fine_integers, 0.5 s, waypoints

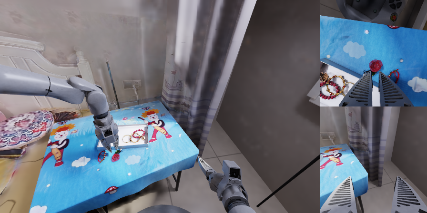R 391 -227 105, 88 -12 -47, -13 -99 0, 119. L 482 278 72, 0 0 -100, -50 86 0, 19. Base. Camera 49 27 670, 81 0 -59, 0 -100 0
39051,-22686,10490,26237,-1739,15833,11928,48193,27831,7204,-8192,30302,24,1877,0,0,0

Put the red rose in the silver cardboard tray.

39074,-22706,10485,26242,-1745,15828,11923,47202,27294,4303,-8133,30289,-34,6621,-9,4,2
